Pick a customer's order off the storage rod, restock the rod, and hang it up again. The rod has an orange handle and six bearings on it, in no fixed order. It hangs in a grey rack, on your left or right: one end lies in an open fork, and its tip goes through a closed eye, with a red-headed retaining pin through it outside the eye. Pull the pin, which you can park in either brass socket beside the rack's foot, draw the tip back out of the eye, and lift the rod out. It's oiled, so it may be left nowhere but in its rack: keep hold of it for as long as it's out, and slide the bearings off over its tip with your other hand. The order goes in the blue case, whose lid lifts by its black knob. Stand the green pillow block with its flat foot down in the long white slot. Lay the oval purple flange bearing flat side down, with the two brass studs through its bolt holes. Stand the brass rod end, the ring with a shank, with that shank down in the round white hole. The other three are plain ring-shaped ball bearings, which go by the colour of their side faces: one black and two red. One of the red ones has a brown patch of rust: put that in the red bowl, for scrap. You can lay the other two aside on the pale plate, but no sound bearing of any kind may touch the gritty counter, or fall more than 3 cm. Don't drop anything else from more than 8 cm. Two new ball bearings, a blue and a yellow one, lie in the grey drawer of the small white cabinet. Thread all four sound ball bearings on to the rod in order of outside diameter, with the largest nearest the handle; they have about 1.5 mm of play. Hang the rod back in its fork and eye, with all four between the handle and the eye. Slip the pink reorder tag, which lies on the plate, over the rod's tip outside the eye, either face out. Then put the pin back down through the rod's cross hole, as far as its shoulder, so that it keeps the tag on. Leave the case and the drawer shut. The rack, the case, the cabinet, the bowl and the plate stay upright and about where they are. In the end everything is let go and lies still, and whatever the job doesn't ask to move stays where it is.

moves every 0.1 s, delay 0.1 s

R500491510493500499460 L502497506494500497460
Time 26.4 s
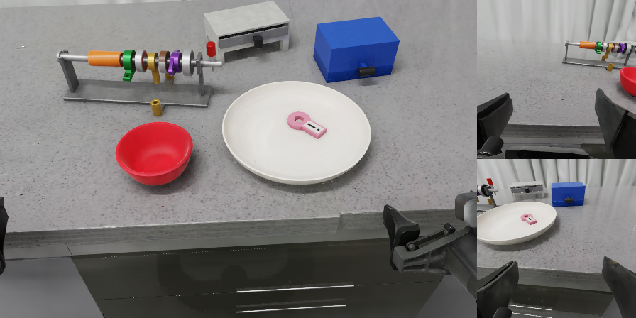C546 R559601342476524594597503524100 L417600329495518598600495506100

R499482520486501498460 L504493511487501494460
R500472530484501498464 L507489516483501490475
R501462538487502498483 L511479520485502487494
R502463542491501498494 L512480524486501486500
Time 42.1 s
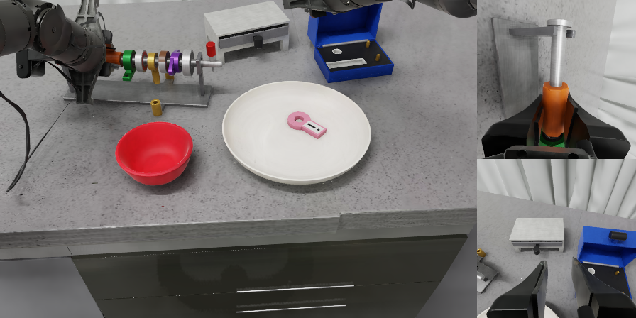C546 R526576418463550578591501542028 L448602408508572569502430572024

R460508487495493498500
R458506488496493498500
R459506489497493498500
R458509490496493498500
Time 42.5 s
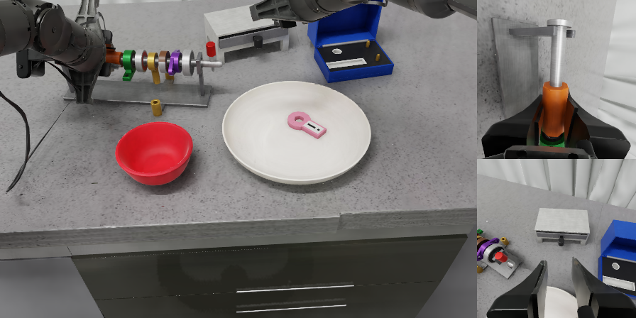C546 R515577412459555573588502548028 L448602408508572569502430572024

R458511491496493498500
R460514493495494498500
R470515497496496498500
R475518501496497498500
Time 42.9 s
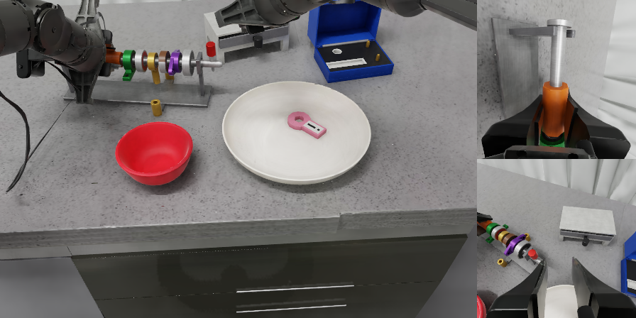C546 R501577407454558567583503555028 L448602408508572569502430572024

R478519504497497497500
R479520505498496497500
R481519504498496498500
R483517503498497498500
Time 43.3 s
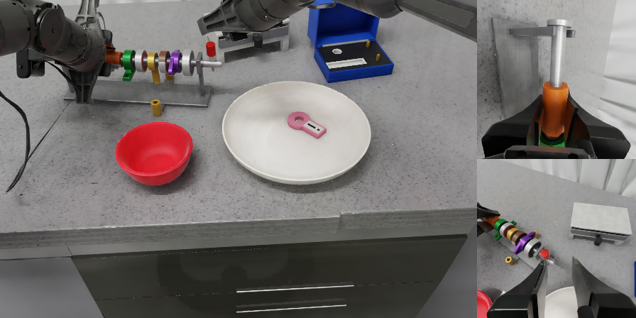C546 R497581407453561564582504557028 L448602408508572569502430572024

R484515503499497498500
R485514503499497498500
R485514503499497498500
R486514503499498498500
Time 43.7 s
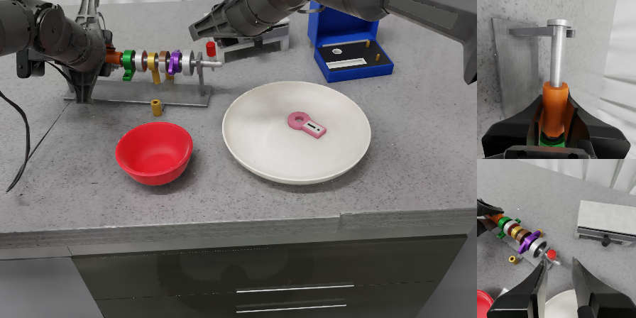C546 R494582406452561562581504558028 L448602408508572569502430572024

R487514503
R490512503
R493511504
R494509504
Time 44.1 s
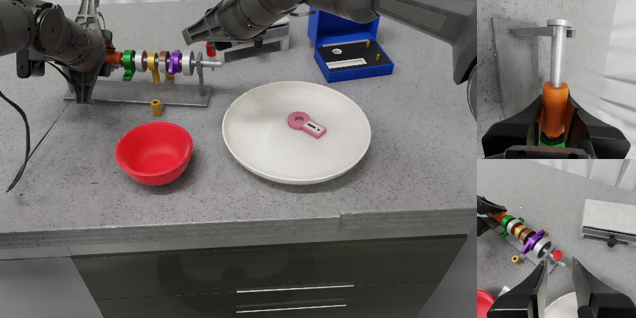C546 R492583406451562561580504559028 L448602408508572569502430572024

R494509503
R494509503
R494510503
R496508503
R497504503
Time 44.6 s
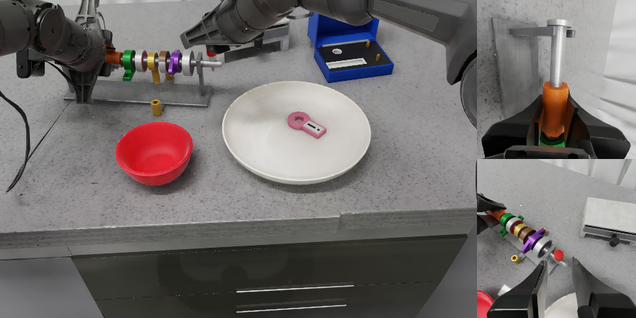C546 R491586406452563561580503560028 L448602408508572569502430572024

R498500502
R499497501
R499498501
hold
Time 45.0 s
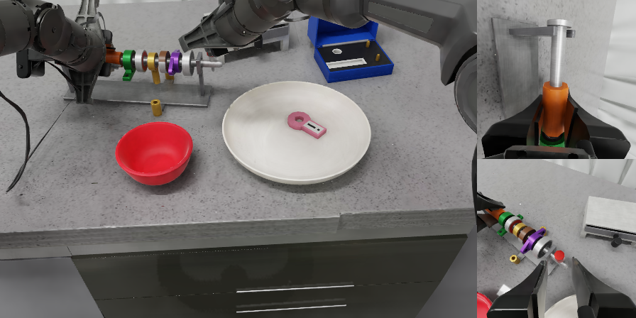C546 R490586407452563561580503560028 L448602408508572569502430572024

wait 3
R499504504
R497509508
R498508507
R498509507
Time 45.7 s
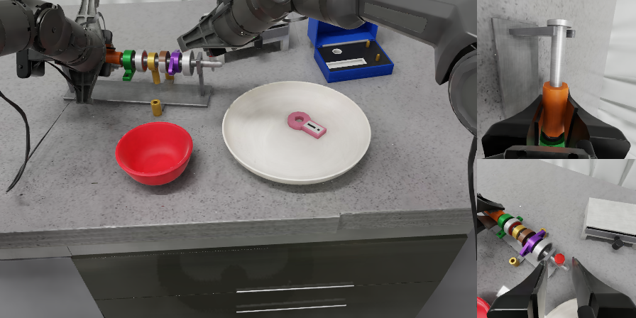C546 R489588408452563561580503560028 L448602408508572569502430572024

R497508507
R497507507
R498505504
R498504504
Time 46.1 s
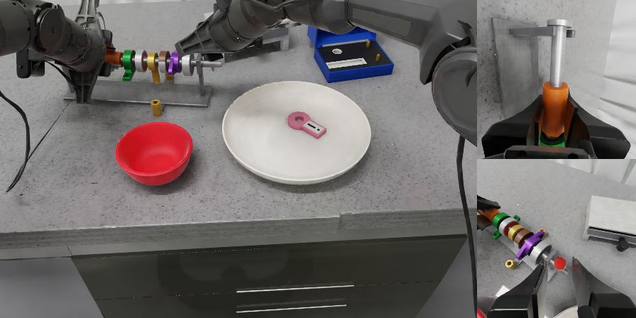C546 R488591410452563561580503560028 L448602408508572569502430572024

R498504504
R498504505
R498505505
R498503504
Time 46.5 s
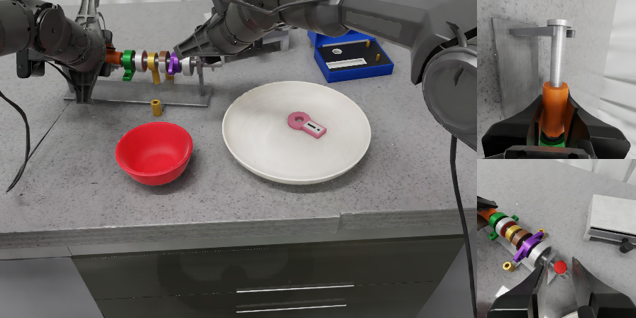C546 R487593411452563561580503560028 L448602408508572569502430572024

R500501502
hold
R501498500
R501498500
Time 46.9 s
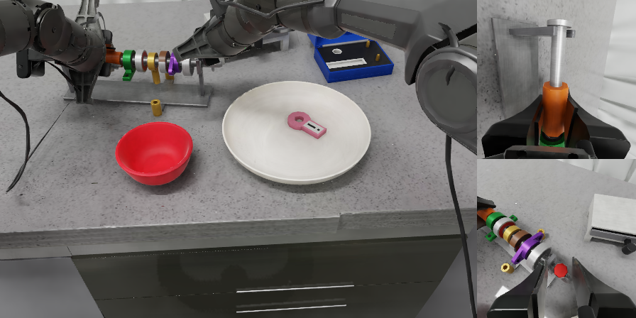C546 R487594412452563561580503560028 L448602408508572569502430572024

R501498500
R501498500
R501498500500500501493
R501498500500500501493
R502499500
R502499501
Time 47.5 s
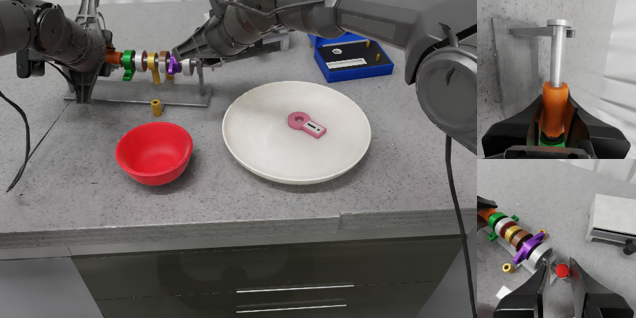C546 R486594412451563561580503560022 L448602408508572569502430572024

R502499500
hold
R501499500500500500478
R500500499500500500478
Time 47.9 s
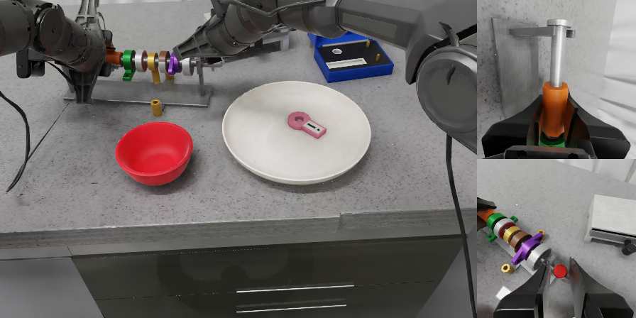C546 R487593412451563561580503560018 L448602408508572569502430572024

R500500499499500500487
R500500499499500500487
R500500500500500500487
hold
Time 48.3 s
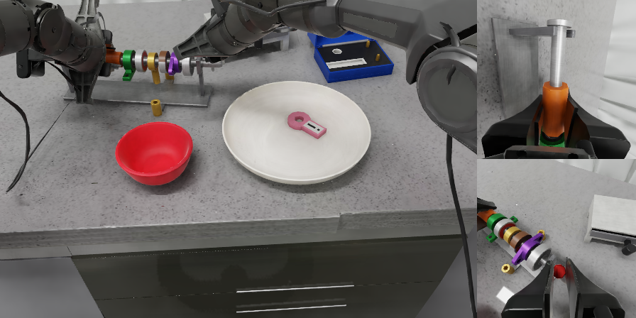C546 R487593412451563561580504560014 L448602408508572569502430572024

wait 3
R500497500497500498490
R499494501494500496490
R499486501495500497490
R499484500496500498490
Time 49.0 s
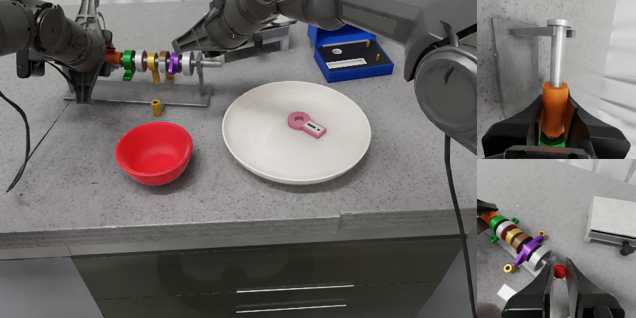C546 R487591412452565559580504560014 L448602408508572569502431572024

R500482500
R500481500
R500489500
R500498500
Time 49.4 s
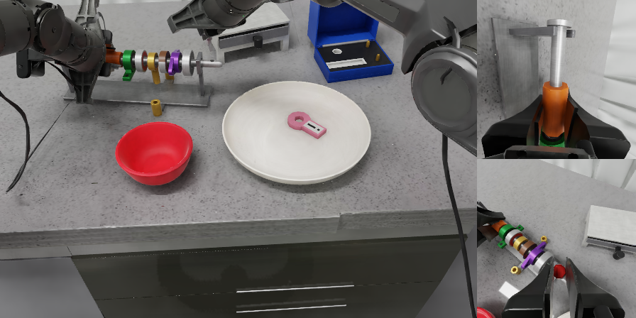C546 R486582412453566558580504560014 L448602408508572569502431572024

R496483498500498500490
R491464496501496501490
R477458490502494501490
R464464484502494502490
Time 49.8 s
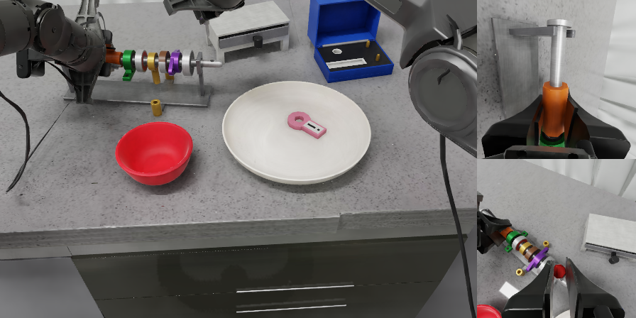C546 R485575412451565559579504562014 L448602408508572569502431572024

R457491482501494502490
R456515484501494501490
R463525489501496501490
R470533493502497501490
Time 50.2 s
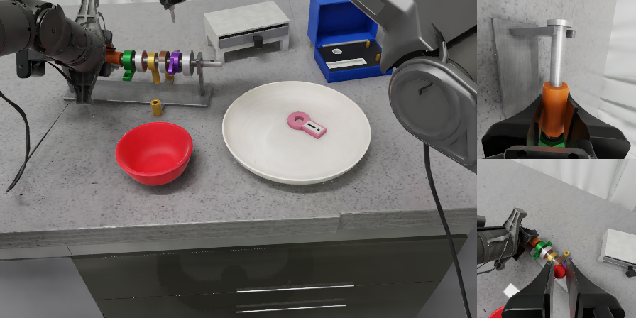C546 R473569406445562556574504568014 L448602408508572569502431572024

R474538495502497501490
R478537496503497502490
R482536498503496502490
R487534499503497502490
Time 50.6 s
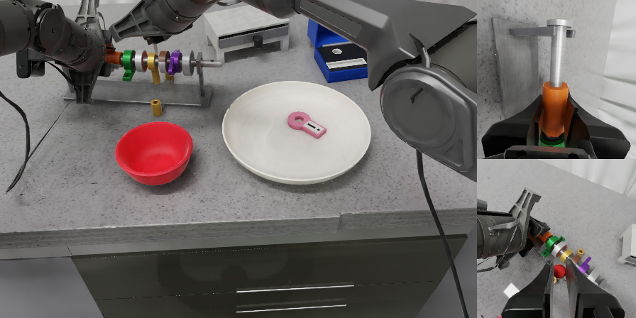C546 R465582403442560555571504570014 L448602408508572569502431572024

R490530500503497502490
R490526499503497502490
R491520499502497501490
R492516499499498499490
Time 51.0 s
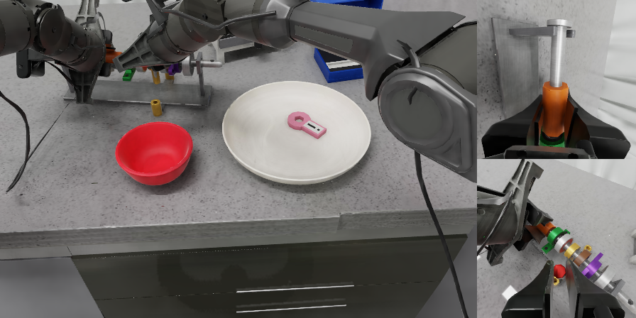C546 R464590403441559555570503571014 L448602408508572569502431572024

R493514499497498497490
R494513499496499497490
R494511498496499496490
R495510498495499496490
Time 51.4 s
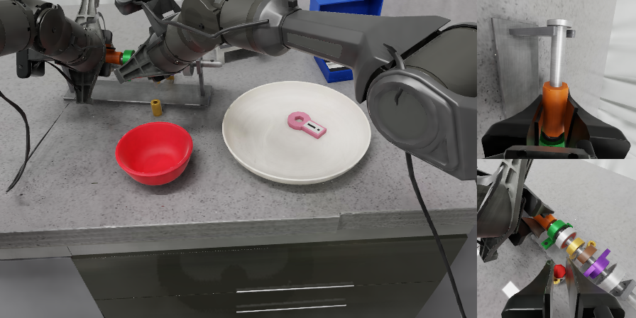C546 R463595403442562553569503572014 L448602408508572569502431572024

R495509498495499496490
R495509498496499497490
R496506498497499498490
R496503498
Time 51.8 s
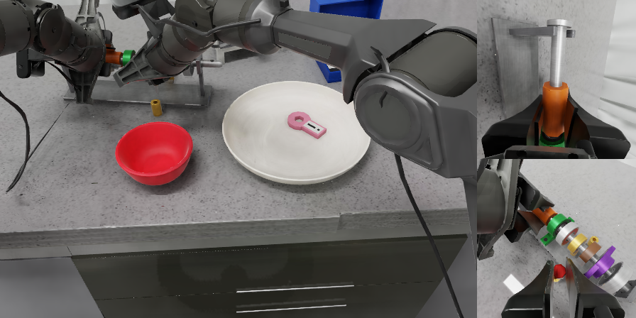C546 R463599403445567550569504572014 L448602408508572569502431572024

R496501498
R496500498
R496500498
R497501498
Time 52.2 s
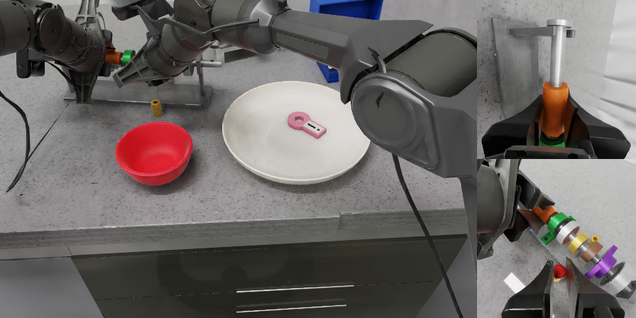C546 R463599403445567549569504572014 L448602408508572569502431572024

R497501498
R498501498
R498500498
hold
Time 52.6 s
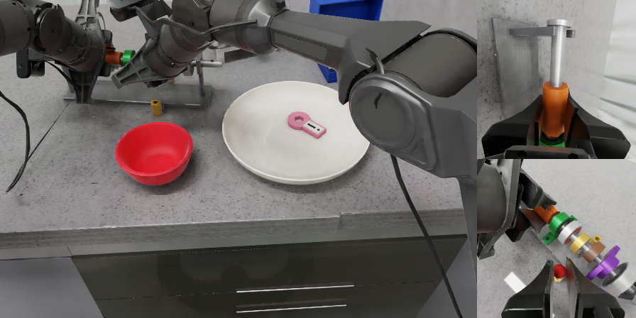C546 R462599403444567549569504572014 L448602408508572569502431572024

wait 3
R501503500
R501506500
R501508500
R501510500
R501511501
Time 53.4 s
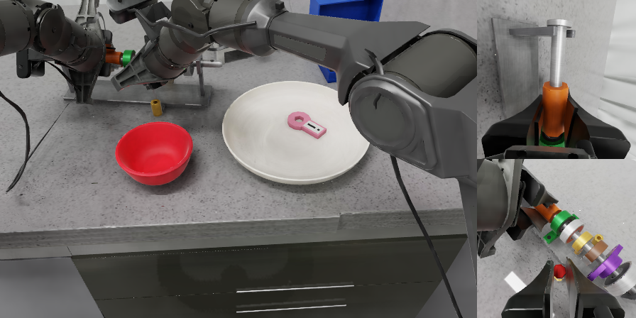C546 R462600402444568549569504573014 L448602408508572569502431572024

R500511501
R500512501
R500512501
R501514501
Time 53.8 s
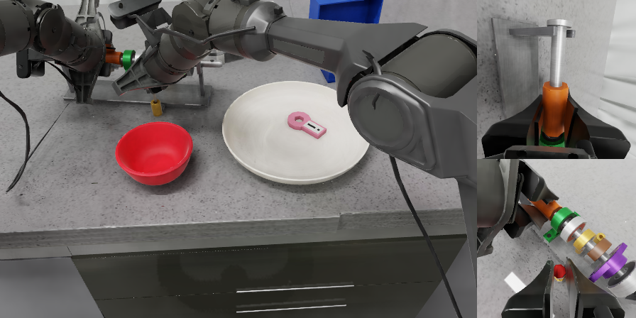C546 R462602402444567549569504573014 L448602408508572569502431572024

R502515501
R501514501
R501509500
R501505500
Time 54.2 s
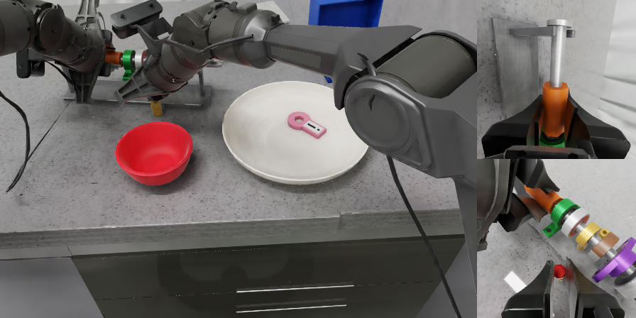C546 R462606402444568548568504573014 L448602408508572569502431572024

R501504501
R501503501
R501503501
R501503500
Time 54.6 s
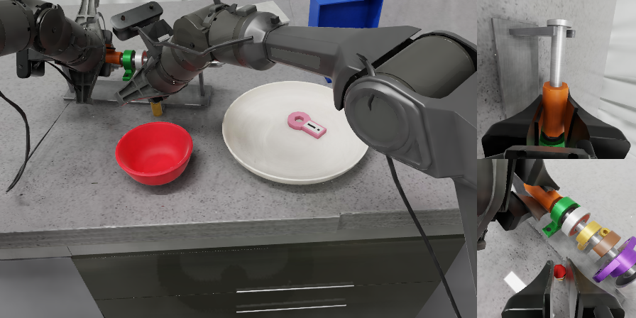C546 R462606402444567549568504573014 L448602408508572569502431572024

R501502500
hold
hold
hold
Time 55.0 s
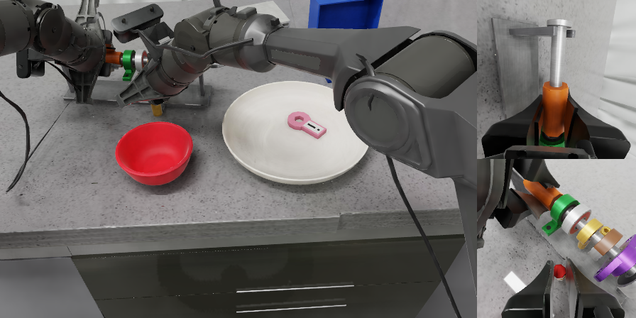C546 R462607402444567549568504573014 L448602408508572569502431572024

R500500500500501500515
R500500500500501500515
R500500500500500500512
hold
hold
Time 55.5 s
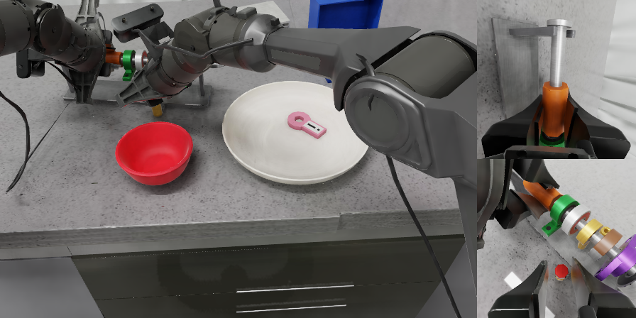C546 R462606402444567549569504573027 L448602408508572569502431572024

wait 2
R504491495
R509481490
R512473486
R513468485
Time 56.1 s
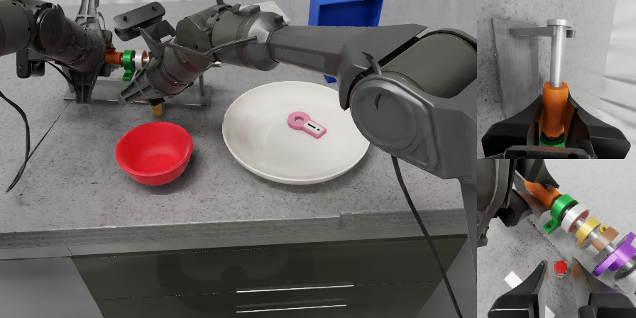C546 R463604401444567549569504573027 L448602408508572569502431572024

R510478489
R506491493
R506496494497504505500
R508495494494508512500
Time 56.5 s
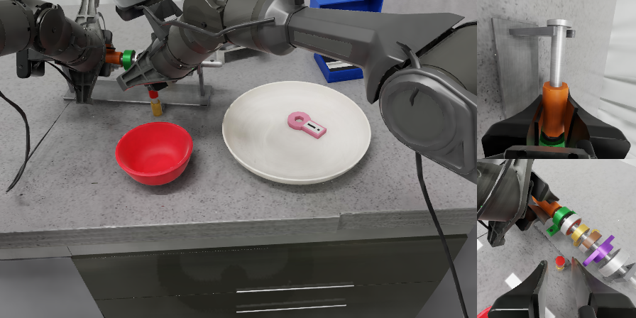C546 R466597398444566549569505573027 L448602408508572569502431572024

R509489494493511518500
R509485496494513521500
R510485496494514522500 L492500502
R510486496494514522500 L485500503
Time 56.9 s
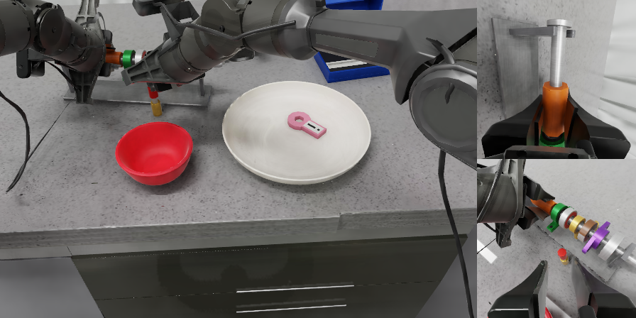C546 R469594395438559552574523563027 L448602408508572569503431572024

R511488496493514522500 L479500504
R512488496493515522500 L474500504
R512490496494515521534 L474500504
R512490496494515521534 L474499504
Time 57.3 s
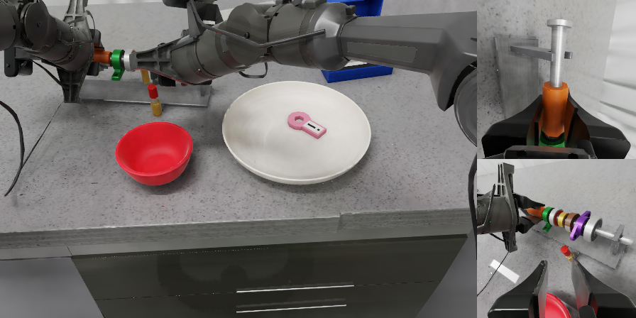C546 R473590393434549557575544549041 L442602409508572569503431572024

R512492496494515520521 L482499503
R512493495494516520500 L490499502
R512493494494516520500 L496499502
R512494494494516520500 L498499502501498498490
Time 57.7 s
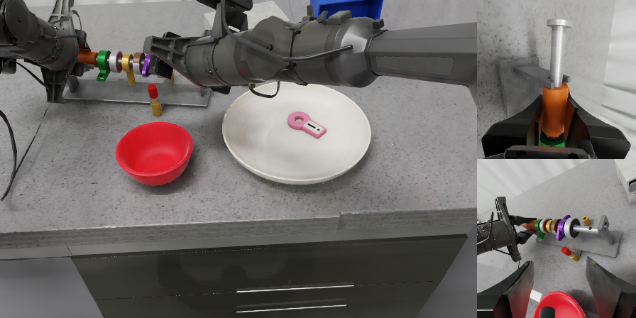C546 R478587391436540565572561534061 L438602409508572568506431572024

R512495493494515519500 L498498502501497497490
R512496493494515519500 L498498502501497497490
R513498493494515518500 L498499502501497497490
R512499493494515518500 L498499502501498498490
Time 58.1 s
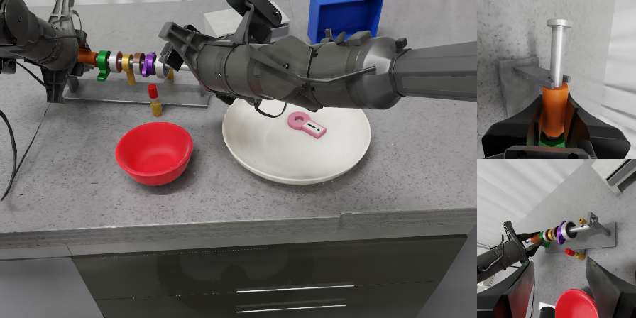C546 R484584388441530575559579515061 L438602409508572569505431572024

R513499493495515517500 L498493501
R513500493495515517500 L497488501
R513501492495515516500 L497483501
R513502492495515516500 L497478500
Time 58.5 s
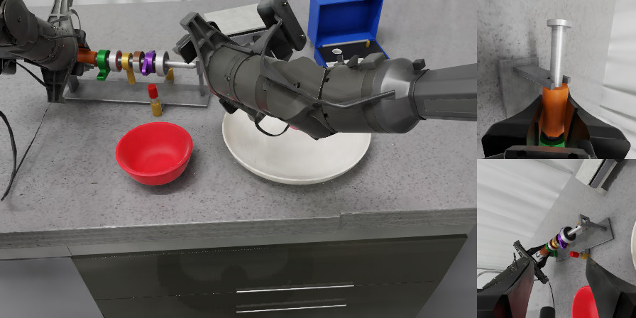C546 R490582386449524583545589502061 L438602409508573568504431573024

R513502492495515515500 L497466501
R512502492495515515500 L497454502
R511503491495514515500 L498440504507501500490
R511504491496514514500 L500430505512503500490
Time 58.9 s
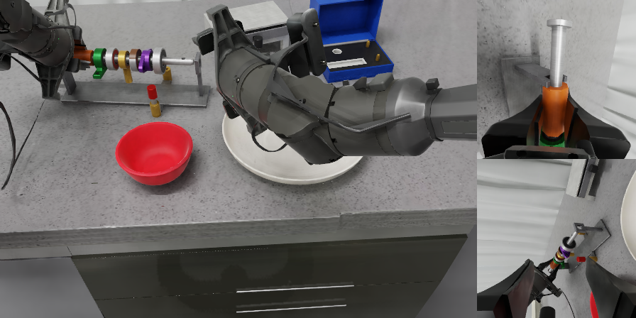C546 R497580382464519591521597488061 L437598407508577564502436577024

R510504490496513513500 L503427505515505500490
R509504490496513513500 L509429503516507500490
R507504490496513512500 L516432502515508500490
R506504491496513512500 L520434501515509500490
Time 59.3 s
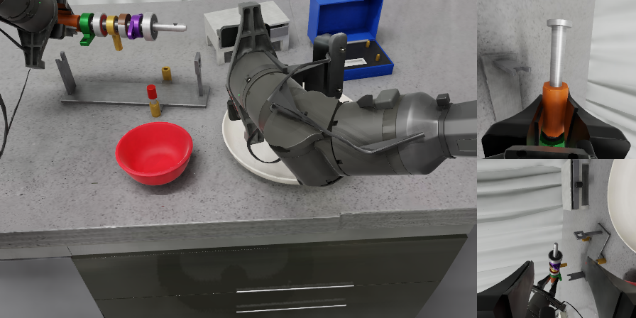C546 R504578378479518596497598481061 L437582408511570570505429570024

R505503491496512511500 L528437500515511500490
R503500492497512512500 L534441499514512500490
R496500501499506506500 L543451498512514500490
R490503510 L548459497510515500490
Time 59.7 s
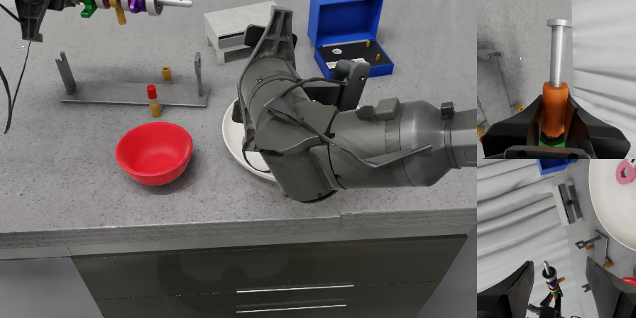C546 R510579374494522597479595477061 L441573409516566574510425565024

R484506516501496496500 L550473497507516501490
R482509519502494495500 L551486498504516501490
R480511520501493494500 L549499499502515501490
R478512520501492493500 L547506499500515501490
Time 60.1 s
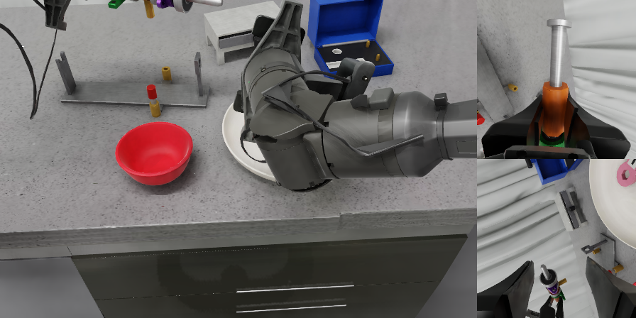C546 R512578377498522598473594478061 L454570408527565571520424562024

R478511520501492493500 L541507499500514501490
R478511518502492493500 L535504499500512501490
R479510516502492493500 L530500499501510500490
R480509512501492493500 L523491500503507499490
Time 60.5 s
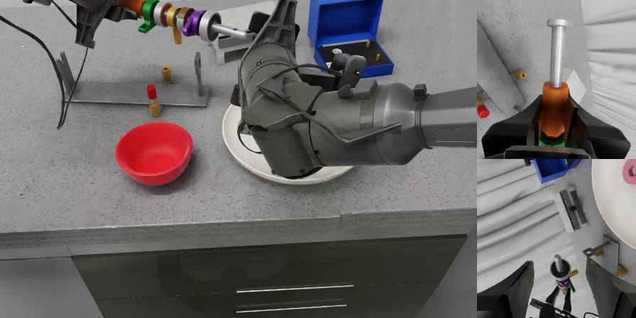C546 R511580381498522598473594479061 L463580407533571562530430565024

R480509511501492494500 L521489500504507499490
R481509510501492494500 L520488499504507499490
R481509510501492493500 L519488499504506499490
R481509510501492493500 L519488498503506498490
